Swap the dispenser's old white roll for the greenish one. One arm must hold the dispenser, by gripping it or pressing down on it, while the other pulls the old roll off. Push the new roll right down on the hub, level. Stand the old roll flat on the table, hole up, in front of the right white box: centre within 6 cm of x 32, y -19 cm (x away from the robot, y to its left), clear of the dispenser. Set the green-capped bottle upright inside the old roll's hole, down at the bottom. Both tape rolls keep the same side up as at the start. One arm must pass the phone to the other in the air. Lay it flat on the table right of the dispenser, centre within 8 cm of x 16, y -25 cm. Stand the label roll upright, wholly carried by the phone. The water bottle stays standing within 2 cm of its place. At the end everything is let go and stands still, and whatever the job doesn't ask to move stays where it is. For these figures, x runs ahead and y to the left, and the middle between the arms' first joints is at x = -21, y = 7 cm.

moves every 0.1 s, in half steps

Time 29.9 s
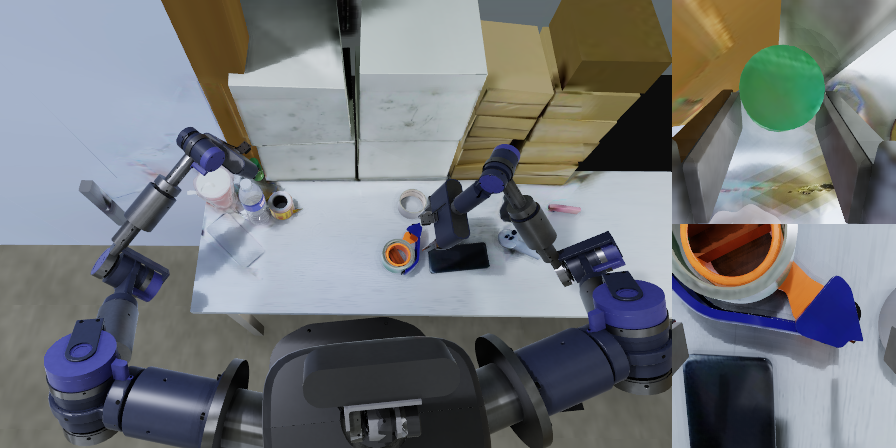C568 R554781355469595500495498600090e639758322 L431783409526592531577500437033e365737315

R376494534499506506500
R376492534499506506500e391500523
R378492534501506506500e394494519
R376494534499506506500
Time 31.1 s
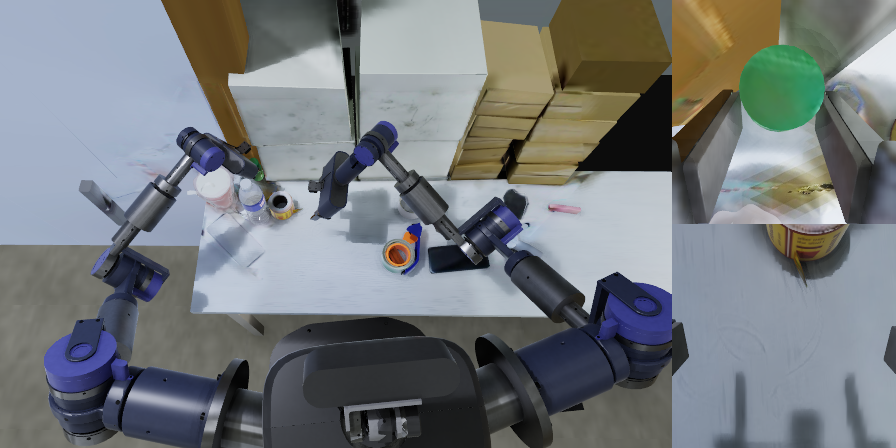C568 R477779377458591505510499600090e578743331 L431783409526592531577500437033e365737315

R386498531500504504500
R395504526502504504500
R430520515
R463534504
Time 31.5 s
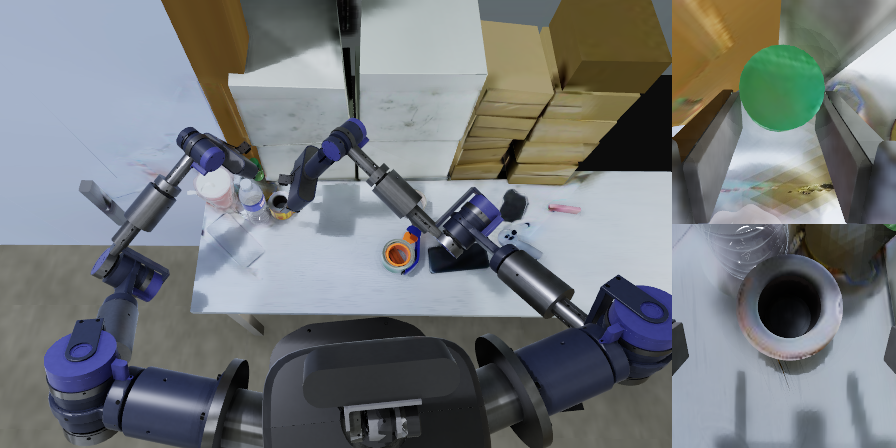C568 R459781382455589506512499599090e565733331 L431783409526592531577500437033e365737315

R482530502
R490520501
R496508500
hold
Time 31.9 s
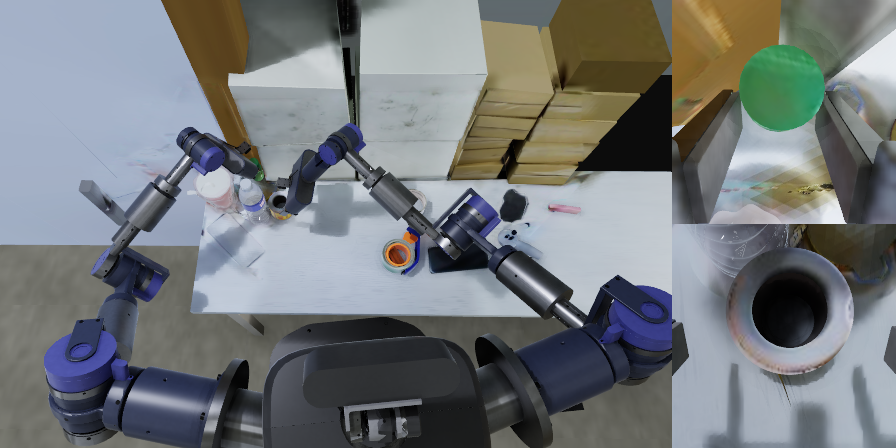C568 R457785382456589506512499599090e563733330 L431783409526592531577500437033e365737315

Re493502493
Re493502493
hold
hold
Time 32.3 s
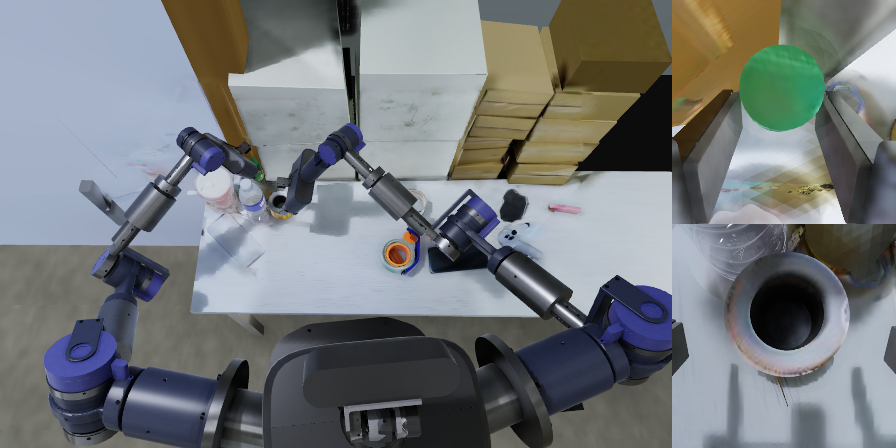C568 R457784383456589507512498599090e563733330 L431783409526592531577500437033e365737315

hold
hold
R496510502
R492518499
R490526499
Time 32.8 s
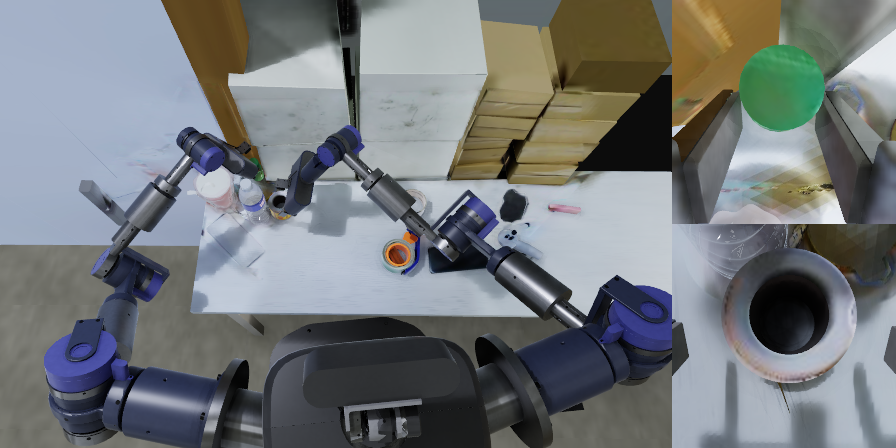C568 R456787382456589507512499599090e562733329 L431783409526592531577500437033e365737315

R486534501
R484536500
R484534500
R486526501
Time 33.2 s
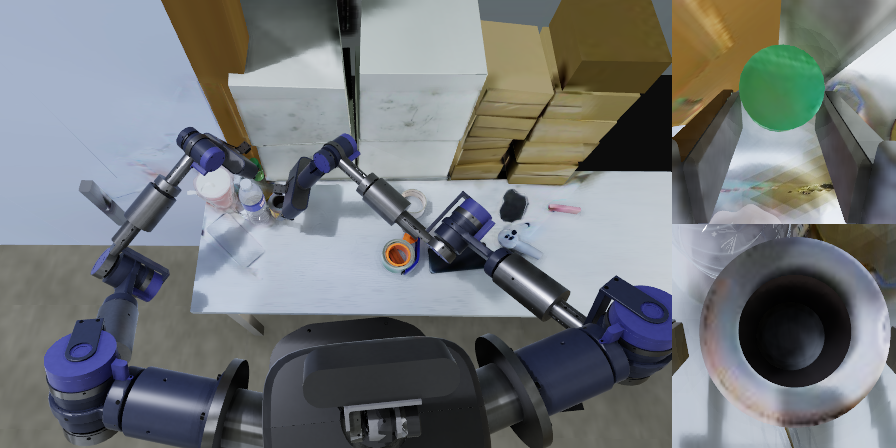C568 R453795382456590506512499599090e560732328 L431783409526592531577500437033e365737315

R488520501
R494512499500500500460
R498502500500500500460
R500500500500500500469
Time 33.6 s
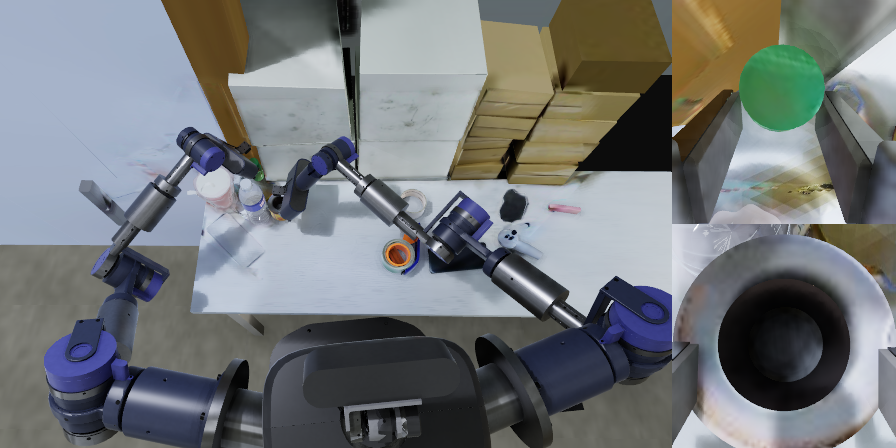C568 R452797383456590506512499599059e558731327 L431783409526592531577500437032e365737315

R500500500500500500483
R498500500500500500483
R500500500500500500483
R502486498
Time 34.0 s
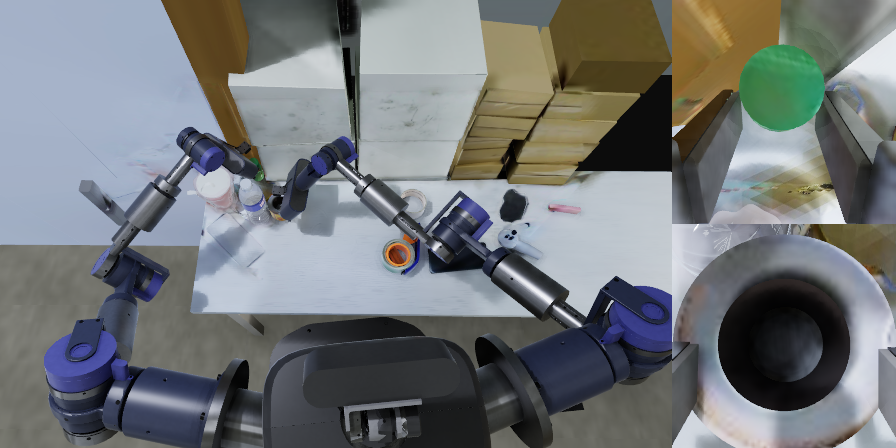C568 R452797382456590506512499599059e558731327 L431783409526592531577500437032e365737315

R506476499
R510454499
R518436500
R514446499
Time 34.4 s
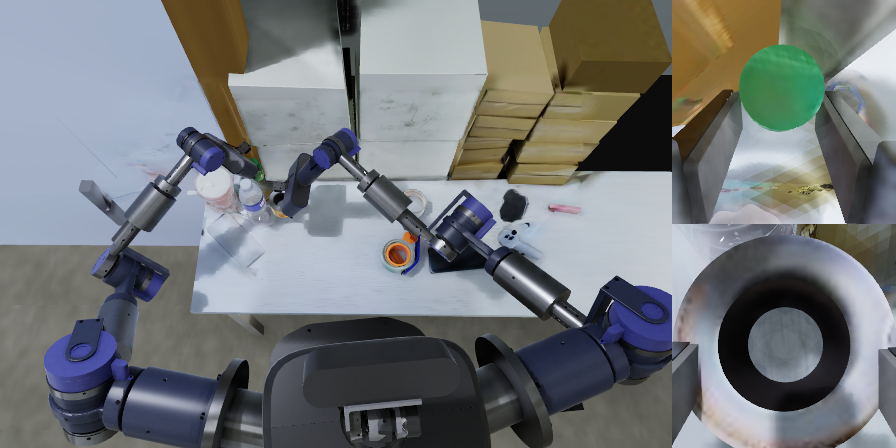C568 R454789381457590506512499599059e560732329 L431783409526592531577500437032e365737315

R508466501
R504484500
R502496502
hold
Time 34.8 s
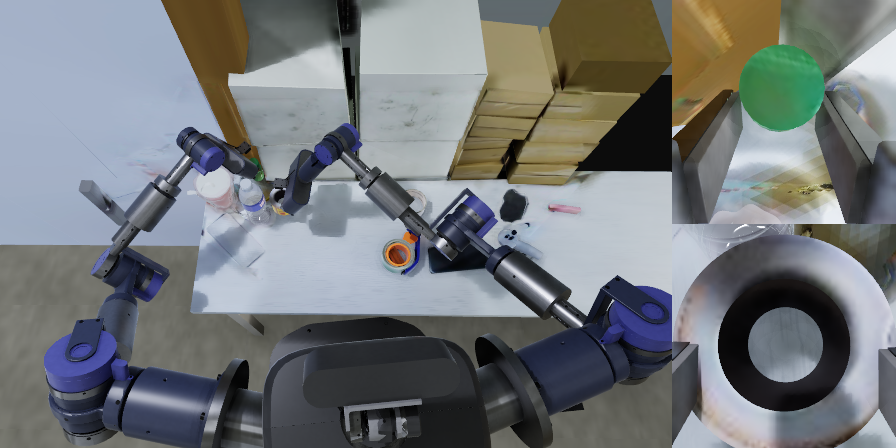C568 R455784381457590506512499599059e561732329 L431783409526592531577500437032e366737315

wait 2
R513496495 L491484491492490497490
R525494492 L480470480484482494490
R556488486 L501458466482478502490
R581484478 L525454454481476512490
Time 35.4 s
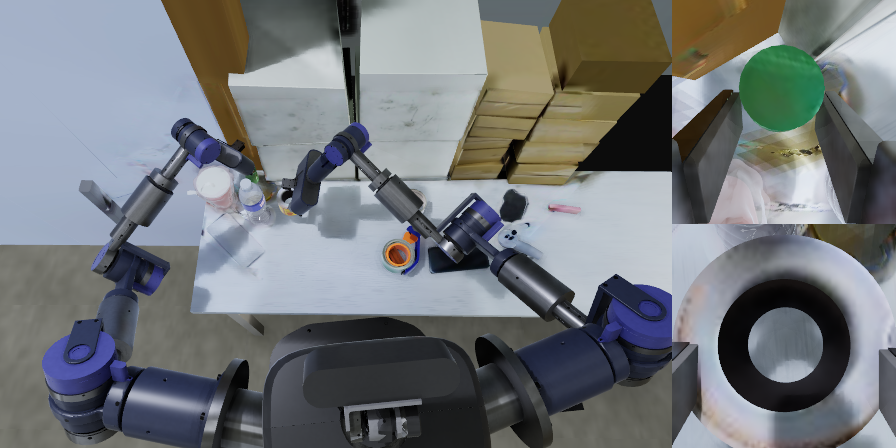C568 R464781379456590507512498599059e568738329 L429776403521595523586494450032e368734318

R605486472 L549462457484486517490
R618482468 L558472462484494518490
R624492464 L574478465482500518490
R624496464e581560470 L586480468480502516490
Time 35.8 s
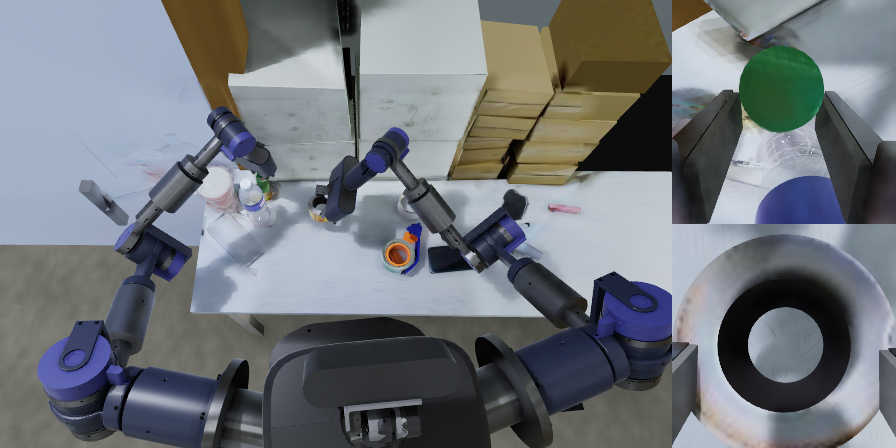C568 R488778372456590506512498599059e585751326 L443771395507599511589499454032e383728327

R622502464e580556466 L597484472483506510490
R624504462 L609486473487510507490
R624504462 L621490476500516498490e588500505
R624502462 L629492481513522487490e567520491
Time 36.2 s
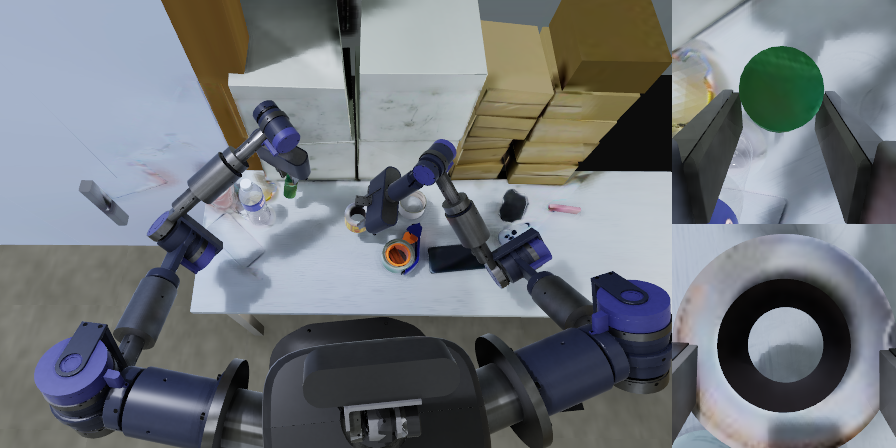C568 R514778364456590506512499599059e604761320 L466768390506600507584499447032e402725332

R624502462 L633500481524524478490
R624502462 L632502485535526473490
R620504462 L630504483532524477490
R624504462 L633504481528520483490
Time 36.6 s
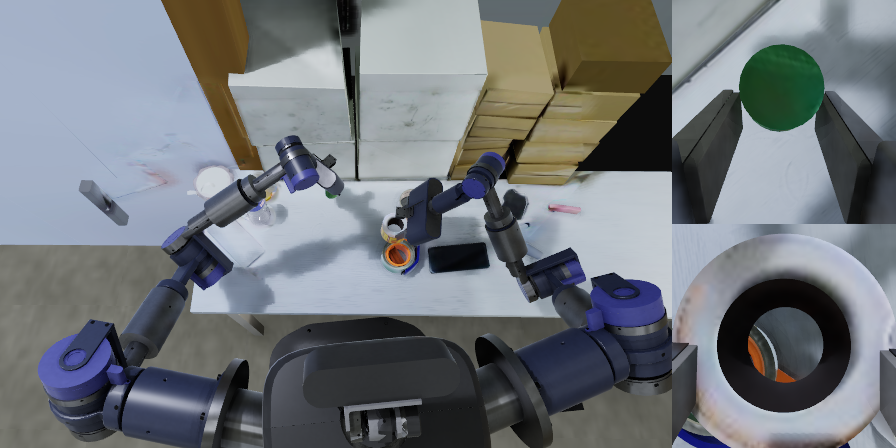C568 R540778356456589506512499599059e624767311 L495768387526593526574499432032e409733327

R624502462 L631504479515514491490
R625502460 L631504475502510498490e595488494
R622504462 L631500477500508500490e601474496
R620508464 L629500477500506498490
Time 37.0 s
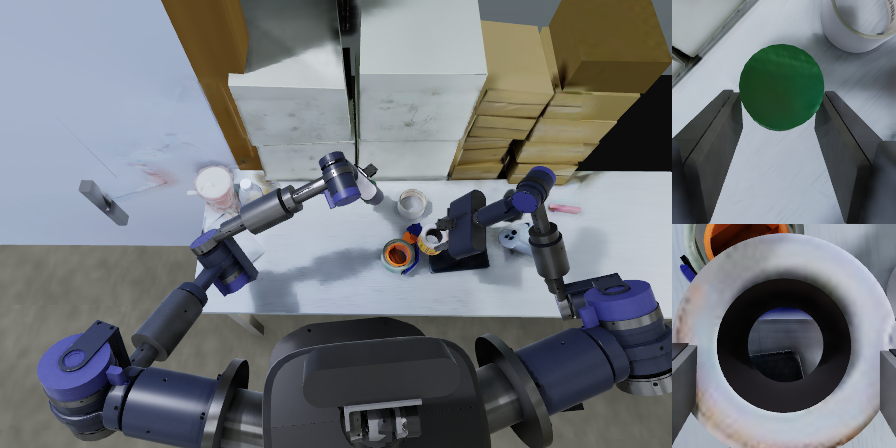C568 R566778348456589506512499599059e645767299 L522769382530592527568499427032e426731325

R599520474e584494426 L612500481500506500490
R580534482e570492425 L600500482
R560538488 L580500486502504500490
R547538493 L563500488e536458506
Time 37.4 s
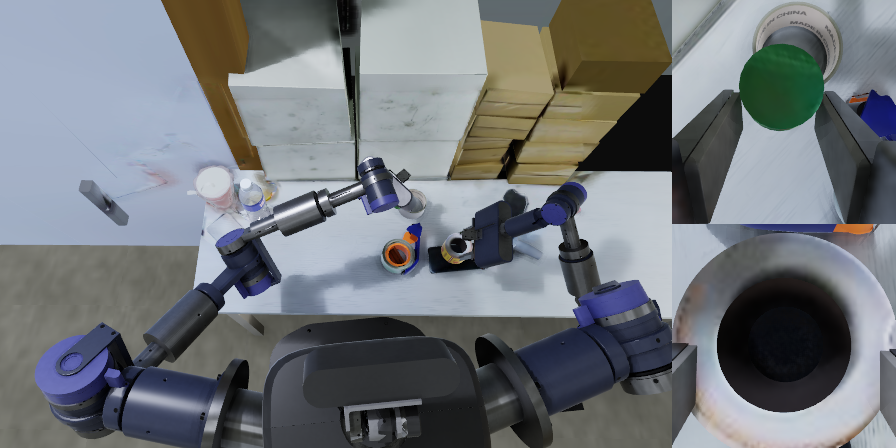C568 R581785344456590506512499599059e659766286 L542770378531591527566500425032e441724323

R530526497 L543500492500504500490e517460514
R519518496 L522498498
R508508499 L510498499
hold
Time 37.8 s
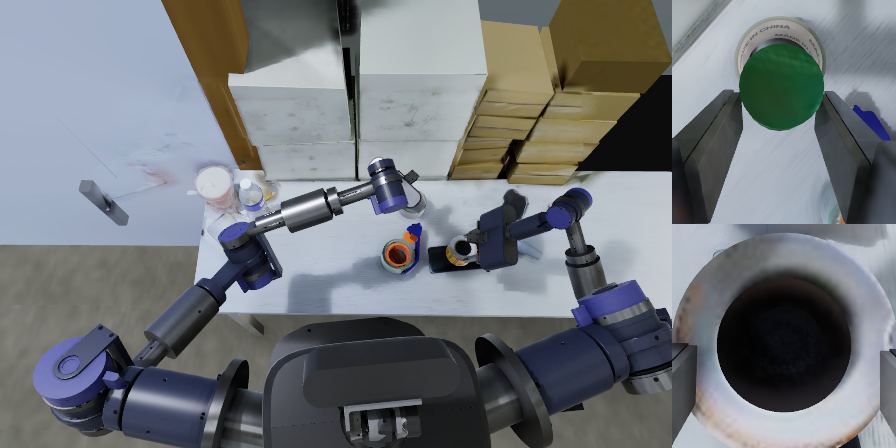C568 R584788344456590506512499599059e663765281 L545770378530592526566500425032e444719324

hold
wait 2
R498508500 L507502507
R498518498 L515504512
R498530498 L528508521
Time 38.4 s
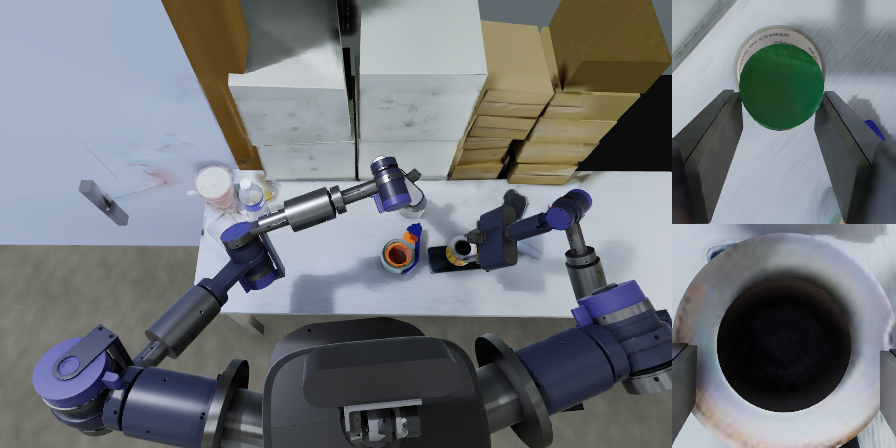C568 R584790344456589507512498599059e663765279 L548771380531591526565500424032e446717324

R498536496 L539512530e538452500
R498530496 L528532521e524468500
R500522498 L509548511
R500514500 L502560502
